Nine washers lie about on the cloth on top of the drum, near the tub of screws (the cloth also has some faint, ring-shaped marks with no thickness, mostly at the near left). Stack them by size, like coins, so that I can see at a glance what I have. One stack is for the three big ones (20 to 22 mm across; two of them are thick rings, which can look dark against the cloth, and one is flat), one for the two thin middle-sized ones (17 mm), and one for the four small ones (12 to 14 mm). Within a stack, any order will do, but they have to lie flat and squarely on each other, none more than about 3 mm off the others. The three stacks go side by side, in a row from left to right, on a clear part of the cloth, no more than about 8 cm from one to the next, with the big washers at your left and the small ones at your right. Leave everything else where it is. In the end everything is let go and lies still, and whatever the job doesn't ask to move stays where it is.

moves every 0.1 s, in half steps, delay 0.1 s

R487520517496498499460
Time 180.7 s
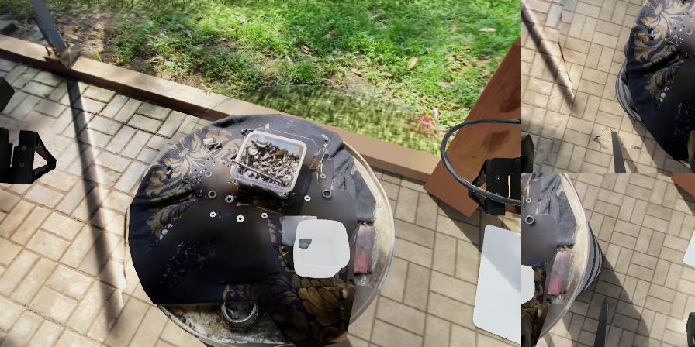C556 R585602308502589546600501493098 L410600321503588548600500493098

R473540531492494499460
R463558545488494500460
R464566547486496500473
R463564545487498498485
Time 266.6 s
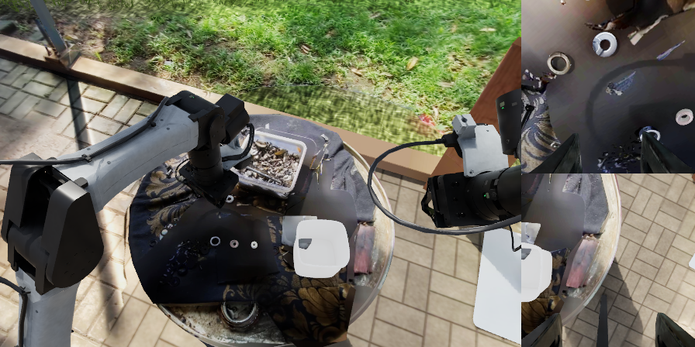C556 R568613310499592540600498508059 L471657340498600498581501441039

L501502518502506498500
L516516507498510500500
L516520501496512503500
L518516501498510500500
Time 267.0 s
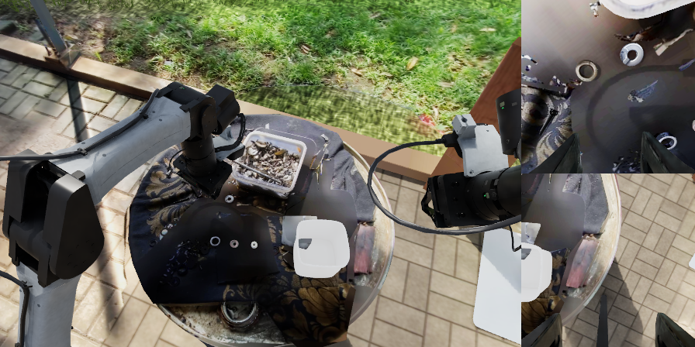C556 R568613310499592540600498508059 L471658343498600499580501440039

L514512501500508500500
L513510502500506500500
L511510504
L511512506
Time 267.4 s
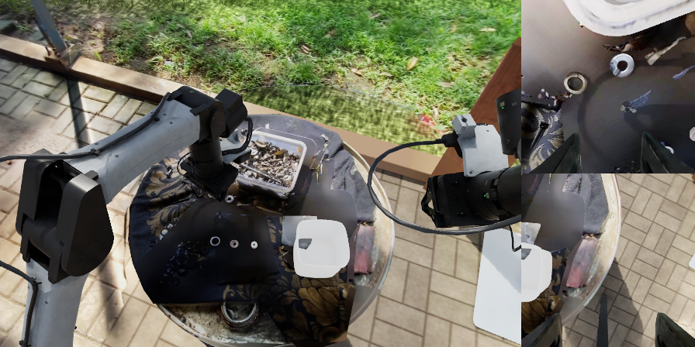C556 R568613310499592540600498508059 L473660343498600498579501438039

L509514506
L507510505
L502504502
hold
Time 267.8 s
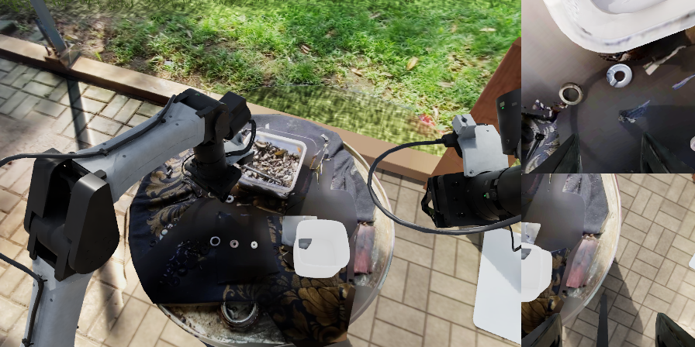C556 R568613310499592540600498508059 L474662343498600498579500438039

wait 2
L509516506
L516530511
L513530506
L511532502
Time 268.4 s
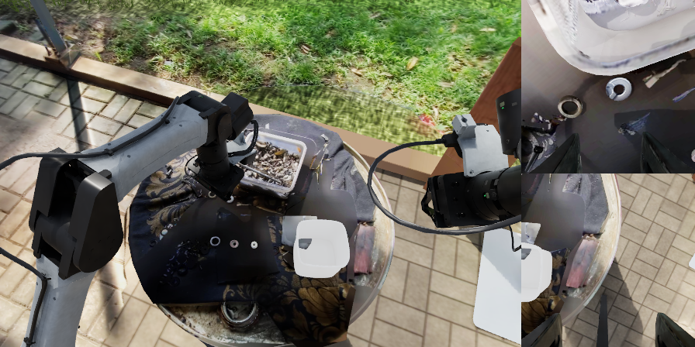C556 R568613310499592540600498508059 L476666345498600499578501438039

L511526504
L511526506
L509520503
L507516503
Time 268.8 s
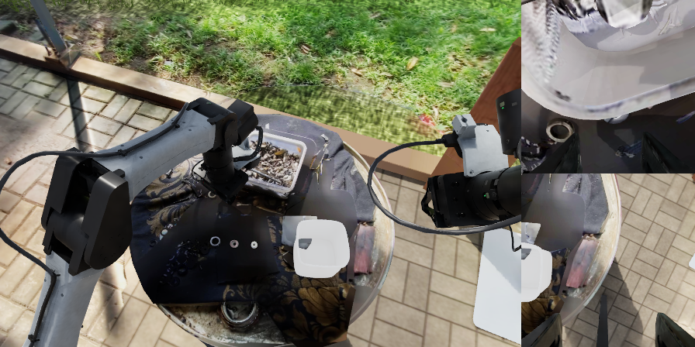C556 R568613310499592540600498508059 L478670346498600498578501437039

L507514505
L507514505
L507516503
L507518503
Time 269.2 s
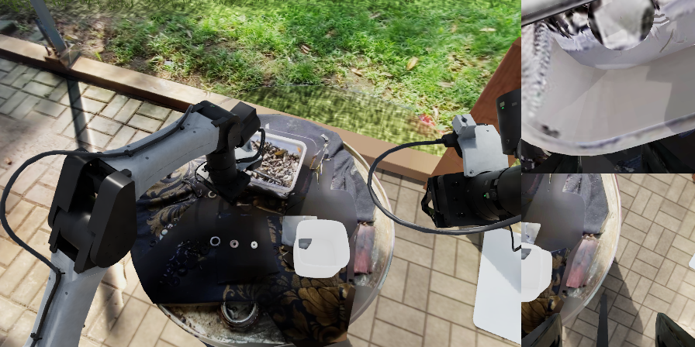C556 R568613310499592540600498508059 L479672346498600498577501437040

L507516503
L504512501
L502506500
hold
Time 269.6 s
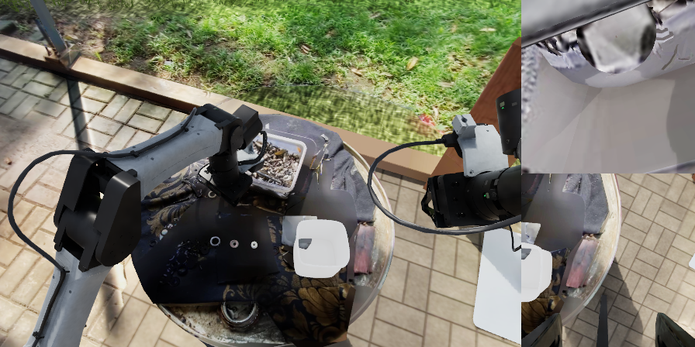C556 R568613310499592540600498508059 L479674347498600498577501436040

hold
hold
L500504500500500500473
L500508498498500500473
L500506498498500500487
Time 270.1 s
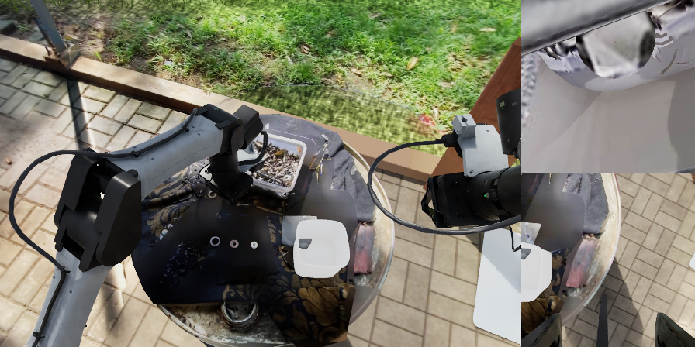C556 R568613310499592540600498508059 L480674347498600499577501437019

L497506496498500500495
L497506496498500500495
L497506496498500500495
L497478492498500500505
L494450491
L485418470
L478400455
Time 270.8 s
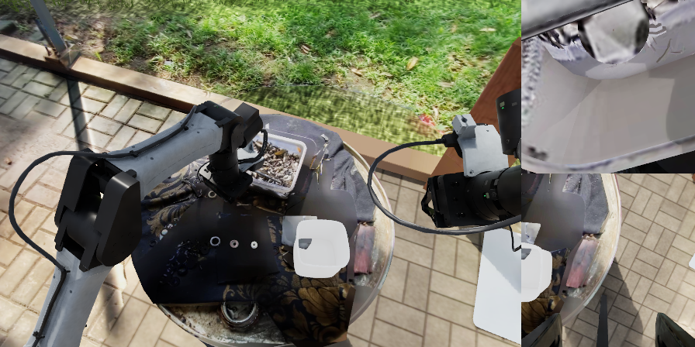C556 R568613310499592540600498508059 L479671346497600497577500437019

L466408433
L460422422507500495500
L457448416
L456468412
